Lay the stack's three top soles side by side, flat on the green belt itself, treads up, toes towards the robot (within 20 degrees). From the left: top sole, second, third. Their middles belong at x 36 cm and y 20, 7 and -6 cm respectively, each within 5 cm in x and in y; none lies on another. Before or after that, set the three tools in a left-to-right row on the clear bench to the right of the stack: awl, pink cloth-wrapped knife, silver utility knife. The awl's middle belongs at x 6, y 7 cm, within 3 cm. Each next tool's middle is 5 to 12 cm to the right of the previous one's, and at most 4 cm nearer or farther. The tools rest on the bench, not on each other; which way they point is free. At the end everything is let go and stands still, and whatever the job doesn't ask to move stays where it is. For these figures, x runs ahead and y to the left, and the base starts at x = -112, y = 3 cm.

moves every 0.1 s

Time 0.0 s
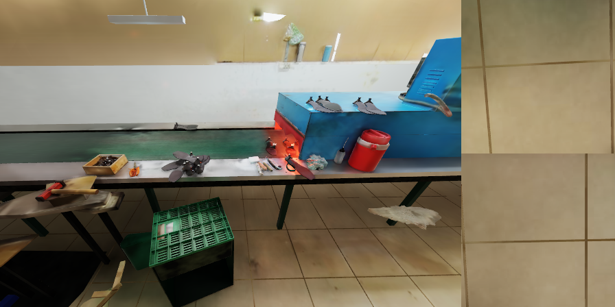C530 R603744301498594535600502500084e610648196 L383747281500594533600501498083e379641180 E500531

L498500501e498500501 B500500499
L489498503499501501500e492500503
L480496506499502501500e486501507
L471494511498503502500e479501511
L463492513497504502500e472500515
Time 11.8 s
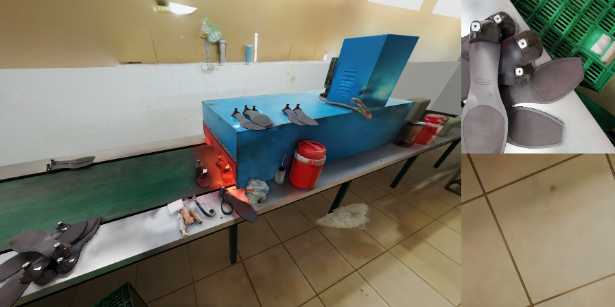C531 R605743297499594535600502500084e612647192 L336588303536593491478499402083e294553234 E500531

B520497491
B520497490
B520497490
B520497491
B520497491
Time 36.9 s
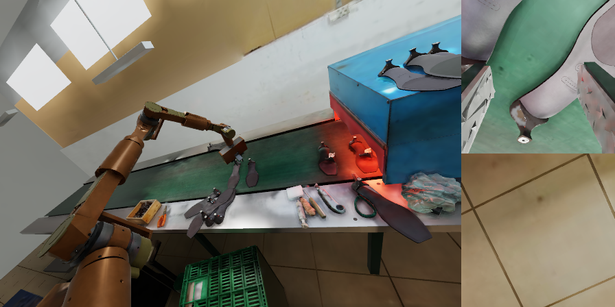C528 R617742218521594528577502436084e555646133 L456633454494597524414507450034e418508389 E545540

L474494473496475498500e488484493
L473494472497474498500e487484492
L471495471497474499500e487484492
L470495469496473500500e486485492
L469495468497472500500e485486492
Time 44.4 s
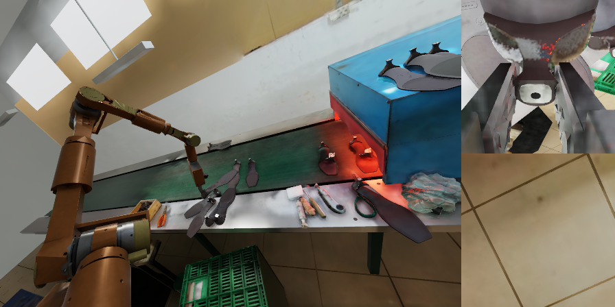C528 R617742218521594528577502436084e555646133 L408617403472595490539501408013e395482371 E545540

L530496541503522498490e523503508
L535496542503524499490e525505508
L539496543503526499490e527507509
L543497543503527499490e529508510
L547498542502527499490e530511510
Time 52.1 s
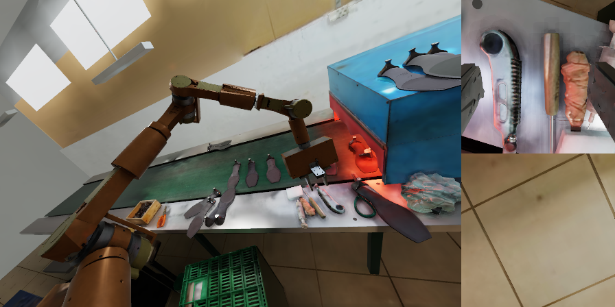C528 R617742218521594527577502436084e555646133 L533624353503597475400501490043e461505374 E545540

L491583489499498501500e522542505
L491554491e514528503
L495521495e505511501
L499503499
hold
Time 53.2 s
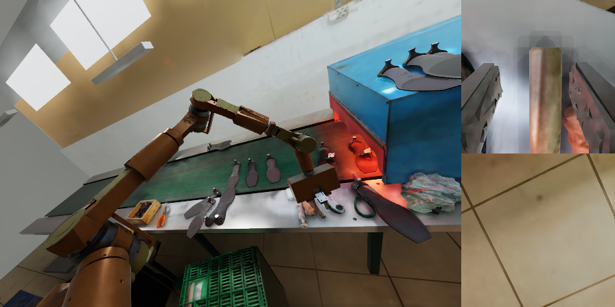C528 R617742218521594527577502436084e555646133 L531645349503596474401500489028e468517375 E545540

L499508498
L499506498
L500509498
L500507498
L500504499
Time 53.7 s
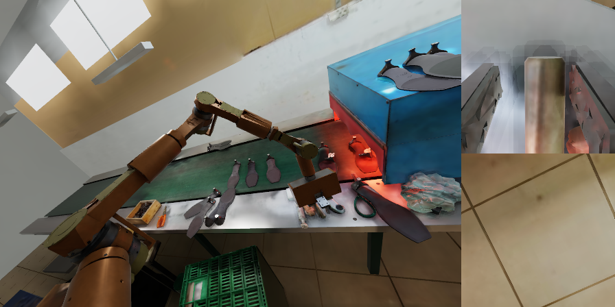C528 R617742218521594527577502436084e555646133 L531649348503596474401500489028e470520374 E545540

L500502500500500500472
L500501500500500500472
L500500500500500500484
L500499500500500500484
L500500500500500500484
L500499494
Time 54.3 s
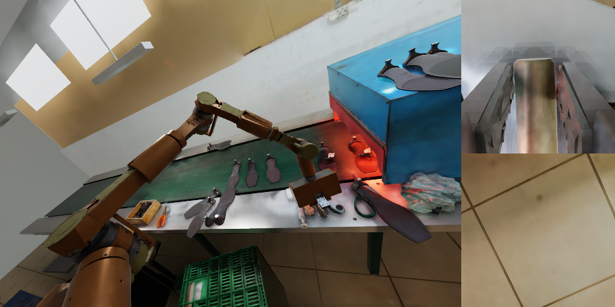C528 R617742218521594527577502436084e555646133 L531650347503597474401500489017e470520374 E545540

L501497488
L502498490
L501493496
L500487500
L500485500
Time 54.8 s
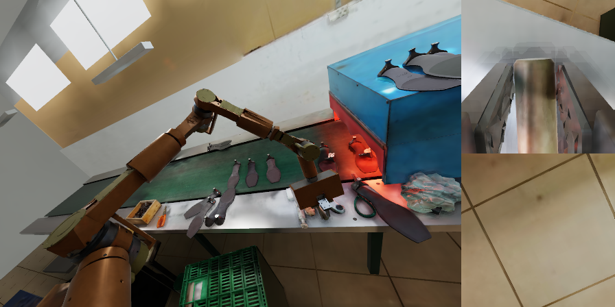C528 R617742218521594527577502436084e555646133 L531647344502597474401499490017e471517373 E545540

L501485500
L501488500
L500488501
L500486500
L501485500
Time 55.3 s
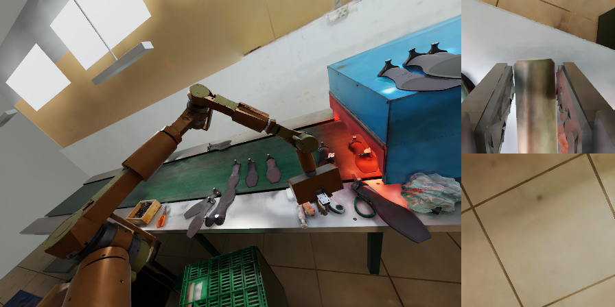C528 R617742218521594527577502436084e555646133 L531640344502597474401499490017e468513373 E545540

L500486500
L500488501
L500494501
hold
hold
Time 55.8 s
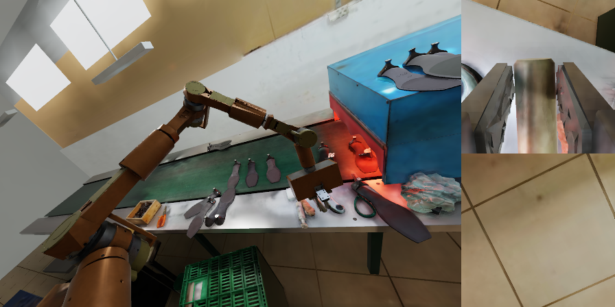C528 R617742218521594527577502436084e555646133 L531636344502597474401500490017e465510373 E545540

hold
L491500508501501500490e493496503
L465500529504504501490e475489510
L432500551507507502490e452481519
L403500558507510503490e431478523
L385500548504511503490e416480522
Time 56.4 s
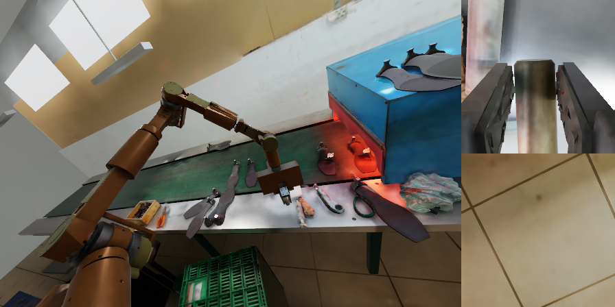C529 R612743213521594527577502436084e551647128 L492638359496598482400496503017e439504375 E545540

L380502529500511502490e407485519
L388504505496511500490e408493513
L408504484493510498490e418500506
L434504476493508497490e435505502
L464503481496504498490e461505500
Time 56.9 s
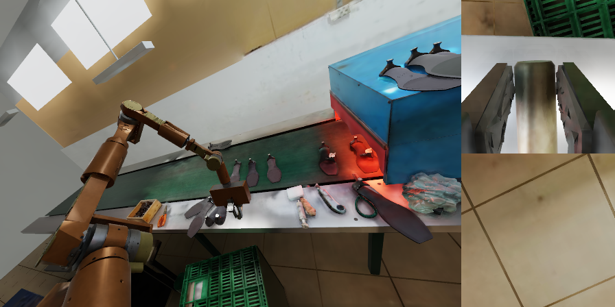C528 R617742218521594527577502436084e555646133 L448639362492597475402498522017e405501386 E545540

L488501493e485502500
hold
hold
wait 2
L500506500
L501512500
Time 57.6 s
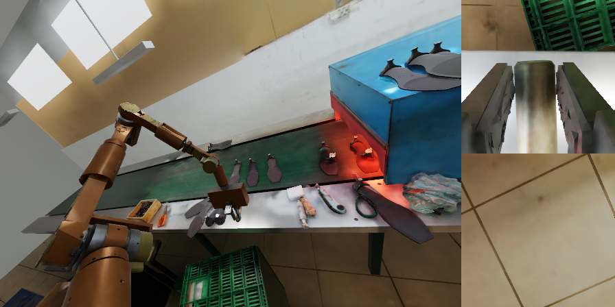C528 R617742218521594527577502436084e555646133 L447640361494597475403500523017e402502386 E545540

L502513500
L500514500
L501514501499500500490
L501514500
L500508500
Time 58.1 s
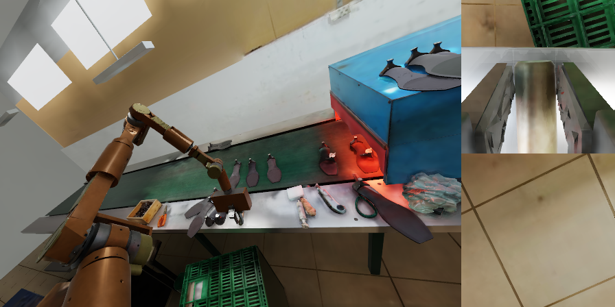C528 R617742218521594527577502436084e555646133 L447648361494596474403500523017e408506388 E545540

L499505500
L500506500e510500500
L501504500500501500522e509499499
L500501500500501500522
L500500500500500500512
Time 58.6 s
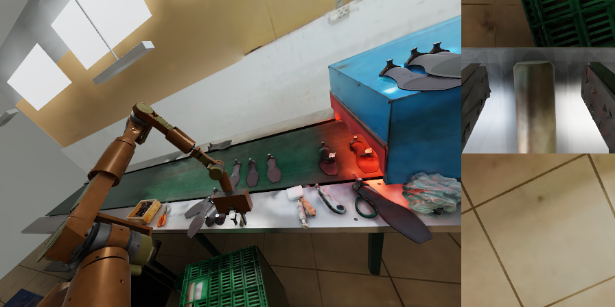C528 R617742218521594527577502436084e555646133 L448649361494596474403500524038e410506388 E545540

hold
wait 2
L500494501
L501488503
L501487504
L502487504
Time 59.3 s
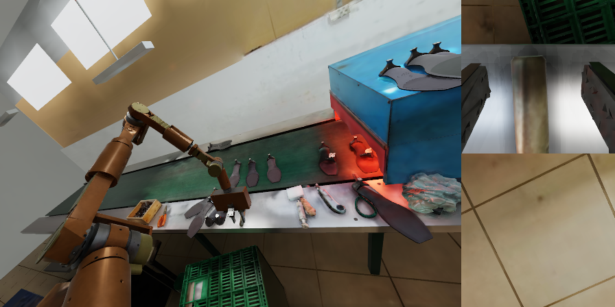C528 R617742218521594527577502436084e555646133 L447645362493596474403499524038e407505388 E545540

L501486503
L502486503
L502486504
L502489503
L501495502e500495497
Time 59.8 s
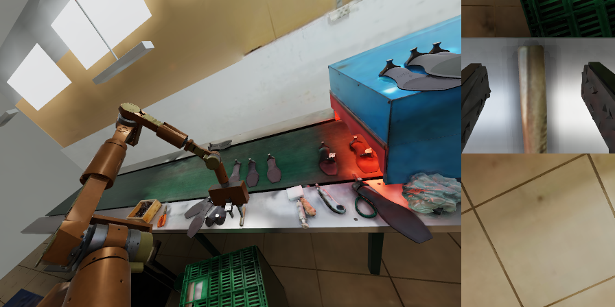C528 R617742218521594527577502436084e555646133 L448639363493596474403499524038e402502386 E545540

Le503496498
hold
hold
hold
L505500501500498500500e504499500
L518498506502492501500e516496499
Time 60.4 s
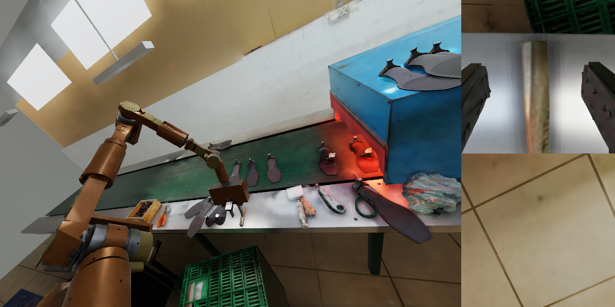C528 R617742218521594527577502436084e555646133 L450638365494597475402499520038e405501385 E545540

L534496511504486502500e531493498
L552494513504481501500e544492496
L566494510504477501500e553493493
L577493504503475500500e559495490
L583493495501474498500e561496486
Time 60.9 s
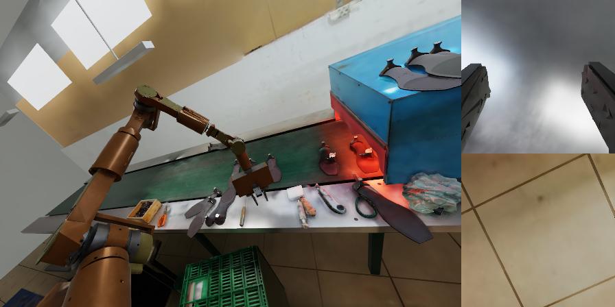C528 R617742218521594527577502436084e555646133 L483635369503598480403498477038e429497382 E545540

L585494486500474498500e560499483
L580494478498477498500e555502482
L569495475497481497500e546503483
L552497478497485498500e534504486
L530499485497492499500e521503491
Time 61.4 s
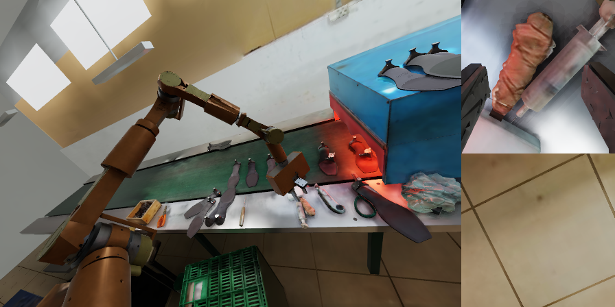C528 R617742218521594527577502436084e555646133 L519632358514597479417500444038e453498374 E545540

L511500494e508501496
L502500499
hold
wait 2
L502511498e508506499
L505532494e520520500
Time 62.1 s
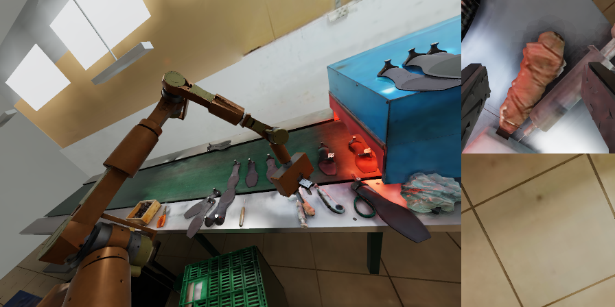C528 R617742218521594527577502436084e555646133 L522635357515596478418500442038e457500373 E545540

L504537493e522523500
L500519496e511512500
L499504499
hold
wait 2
L502502499501499500500
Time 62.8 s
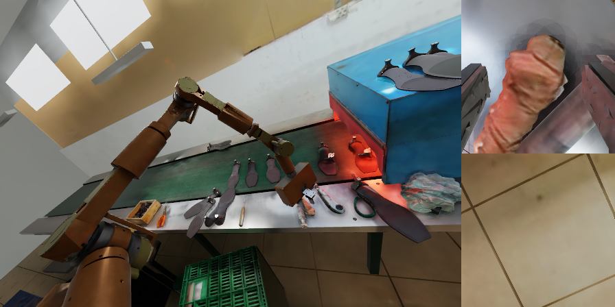C528 R617742218521594527577502436084e555646133 L522644355514597478419499442038e462506373 E545540

L503504498501498500500
L502509497
L502513497
L501508498
L500507498
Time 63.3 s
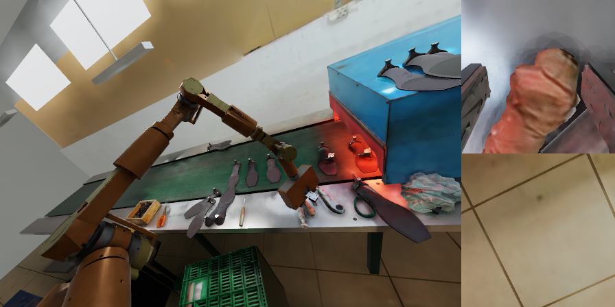C528 R617742218521594527577502436084e555646133 L523647354515597479419500441038e465507372 E545540

L501509498
L501507498
L500505499
L500502500500500500461
L500500500500500500461
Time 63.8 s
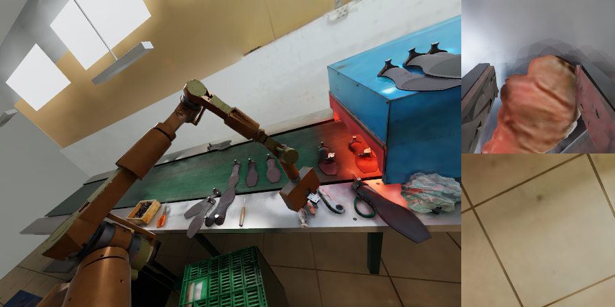C528 R617742218521594527577502436084e555646133 L524650354515597479419500441031e467509371 E545540

L500500500500500500469
L500500499500500500469
L500500500500500500469
L501499494
L503499488
L504498487
L503498488
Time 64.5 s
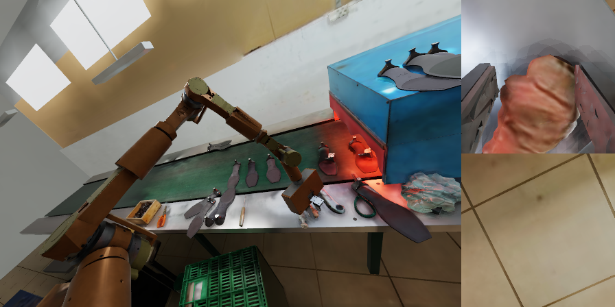C528 R617742218521594527577502436084e555646133 L525650349515597479419500441031e469508369 E545540

L501493493
L500488498
L500486500
L501486500
L500488500
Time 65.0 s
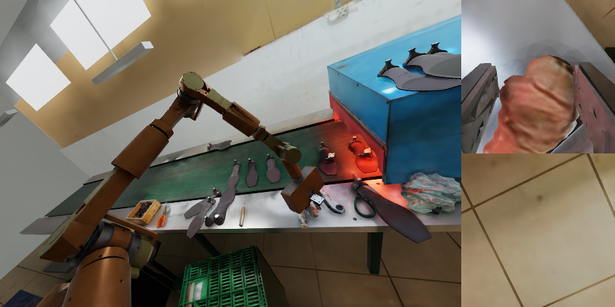C528 R617742218521594527577502436084e555646133 L525644348515597479419500441030e468504367 E545540

L500488501
L500487501
L501486500
L500485500
L500488500
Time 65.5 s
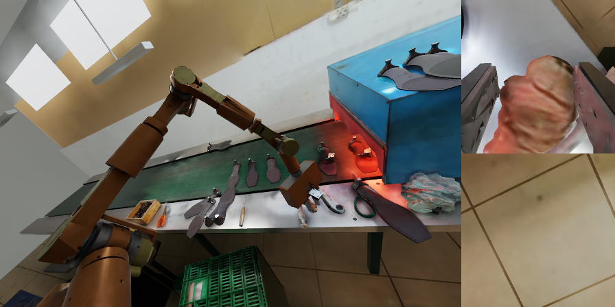C528 R617742218521594527577502436084e555646133 L525637348515597479419500441030e465499367 E545540

L500494500
hold
hold
hold
L492500505500501500490e494500504
L471501519501503501490e476499516
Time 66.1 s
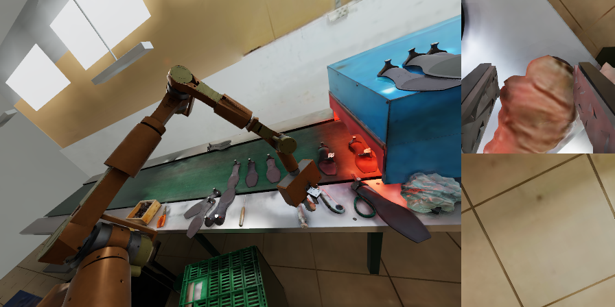C528 R617742218521594527577502436084e555646133 L522636350514597479418500442030e460498369 E545540

L445502533502506502490e454500528
L425503537501508502490e435501534
L415504531500510501490e422504534
L416504521499510500490e417508529
L427504510498509499490e422510521
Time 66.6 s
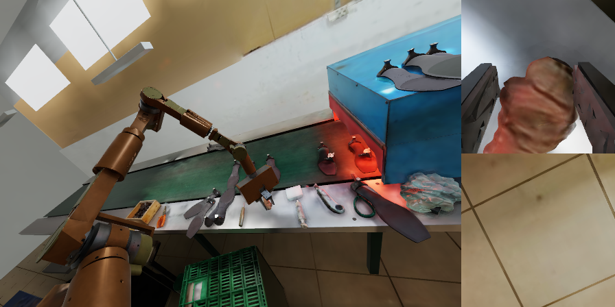C529 R612743214521594527577502436084e551647128 L476639360508597478409498458029e422501379 E545540

L445504502498507498490e436510512
L467502499499504498490e460507506
L488500500e484502502
hold
hold
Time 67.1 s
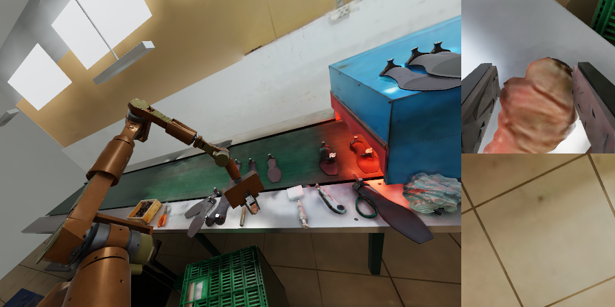C528 R616744218521594527576502436084e554648133 L469641365508597476407499463029e411505388 E545540

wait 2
L501506500
L501512500
L501514500
L501514500
L500514500
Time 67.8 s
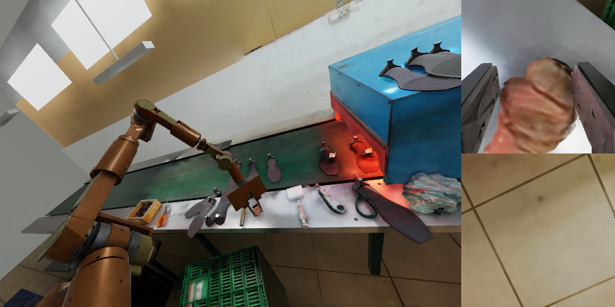C528 R617742218521594527577502436084e555646133 L470645364510597476407500463029e415505388 E545540

L500514500
L500509499
L500506499
L500506500
L500504500499500500520
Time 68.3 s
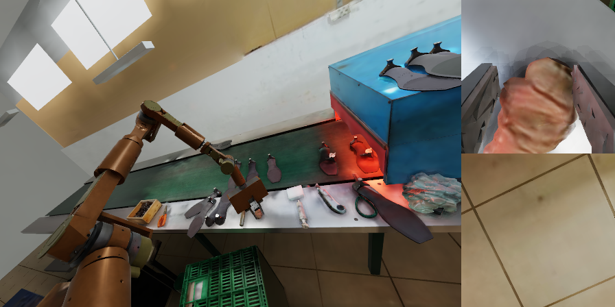C528 R617742218521594527577502436084e555646133 L470649364509597476407500464032e419508389 E545540

L500501500499500500520
L500500500500499500512
hold
hold
hold
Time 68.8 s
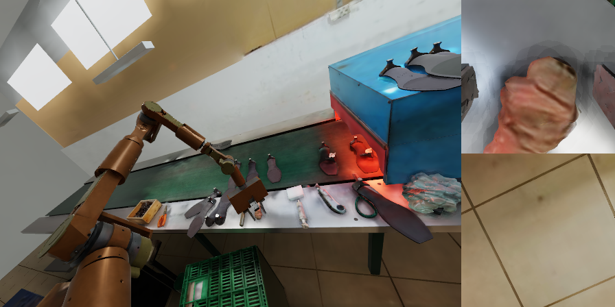C528 R617742218521594527577502436084e555646133 L470650364509597476407500463048e418508389 E545540

L499494502
L499488503
L499486504
L500486504
L500487503e493491496
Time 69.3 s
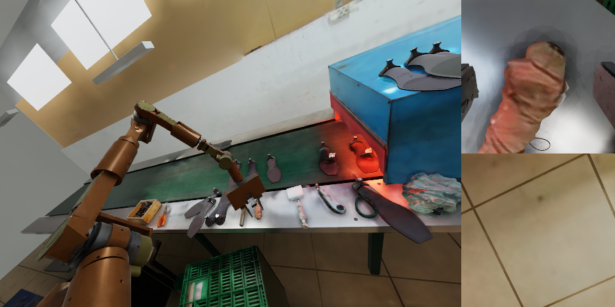C528 R617742218521594527577502436084e555646133 L469644366509597476407499463048e413506388 E545540

L500487503e493491496
L499486504
L500489503
L500495502
hold
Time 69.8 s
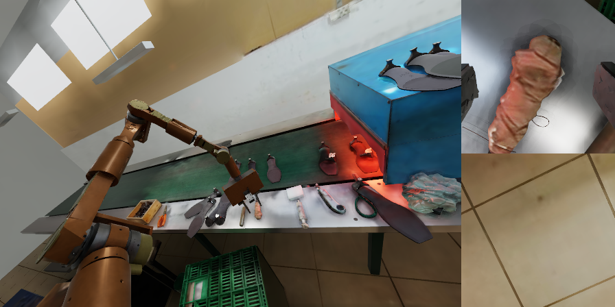C528 R617742218521594527577502436084e555646133 L469639367509597476407499463048e411503387 E545540

hold
hold
L505499504501501500500e505500500
L520499515503504501500e518502501
L539498526506508502500e535505502
L559496530507510502500e550510501
